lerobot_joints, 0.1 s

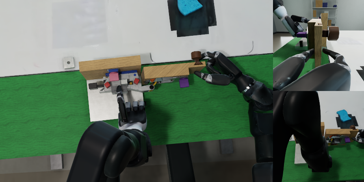R joints -33 -26 9 41 28 -8 42, 513 -166 85, -7 100 0, 100 7 1, 18, tips 6 98 171, 8 136 185, -6 94 121, -25 98 124, -43 98 120. L joints -118 -1 -141 -17 60 -16 -33, 455 64 101, 97 24 0, 0 1 -100, 62, tips 4 105 165, 4 186 166, 14 113 108, 34 116 106, 51 119 104. Camera 306 23 1218, 13 -1 -99, -5 -100 0
{"right_j1.pos": -32.9, "right_j2.pos": -26.3, "right_j3.pos": 8.8, "right_j4.pos": 40.9, "right_j5.pos": 27.7, "right_j6.pos": -8.2, "right_j7.pos": 42.2, "right_grip.pos": 20, "right_thumb_x.pos": 6.3, "right_thumb_y.pos": 98.0, "right_thumb_z.pos": 171.3, "right_index_x.pos": 8.3, "right_index_y.pos": 136.0, "right_index_z.pos": 185.4, "right_middle_x.pos": -6.4, "right_middle_y.pos": 94.3, "right_middle_z.pos": 120.6, "right_ring_x.pos": -24.6, "right_ring_y.pos": 97.7, "right_ring_z.pos": 123.8, "right_little_x.pos": -42.9, "right_little_y.pos": 98.4, "right_little_z.pos": 120.0, "left_j1.pos": -118.1, "left_j2.pos": -0.8, "left_j3.pos": -141.3, "left_j4.pos": -17.0, "left_j5.pos": 59.9, "left_j6.pos": -16.3, "left_j7.pos": -33.5, "left_grip.pos": 66, "left_thumb_x.pos": 4.5, "left_thumb_y.pos": 104.9, "left_thumb_z.pos": 165.3, "left_index_x.pos": 4.3, "left_index_y.pos": 186.4, "left_index_z.pos": 165.9, "left_middle_x.pos": 13.9, "left_middle_y.pos": 112.7, "left_middle_z.pos": 108.3, "left_ring_x.pos": 34.5, "left_ring_y.pos": 115.7, "left_ring_z.pos": 106.2, "left_little_x.pos": 51.2, "left_little_y.pos": 119.4, "left_little_z.pos": 104.3}

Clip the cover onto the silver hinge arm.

{"right_j1.pos": -33.0, "right_j2.pos": -26.3, "right_j3.pos": 8.8, "right_j4.pos": 41.1, "right_j5.pos": 27.7, "right_j6.pos": -8.3, "right_j7.pos": 42.4, "right_grip.pos": 58, "right_thumb_x.pos": 6.1, "right_thumb_y.pos": 91.3, "right_thumb_z.pos": 173.7, "right_index_x.pos": 7.9, "right_index_y.pos": 152.2, "right_index_z.pos": 187.9, "right_middle_x.pos": -6.4, "right_middle_y.pos": 94.3, "right_middle_z.pos": 120.6, "right_ring_x.pos": -24.6, "right_ring_y.pos": 97.7, "right_ring_z.pos": 123.7, "right_little_x.pos": -42.9, "right_little_y.pos": 98.4, "right_little_z.pos": 119.9, "left_j1.pos": -118.5, "left_j2.pos": -1.5, "left_j3.pos": -140.2, "left_j4.pos": -21.5, "left_j5.pos": 57.6, "left_j6.pos": -14.3, "left_j7.pos": -37.9, "left_grip.pos": 65, "left_thumb_x.pos": 4.5, "left_thumb_y.pos": 105.5, "left_thumb_z.pos": 165.2, "left_index_x.pos": 4.3, "left_index_y.pos": 186.3, "left_index_z.pos": 166.0, "left_middle_x.pos": 13.9, "left_middle_y.pos": 112.7, "left_middle_z.pos": 108.3, "left_ring_x.pos": 34.5, "left_ring_y.pos": 115.7, "left_ring_z.pos": 106.2, "left_little_x.pos": 51.2, "left_little_y.pos": 119.4, "left_little_z.pos": 104.3}
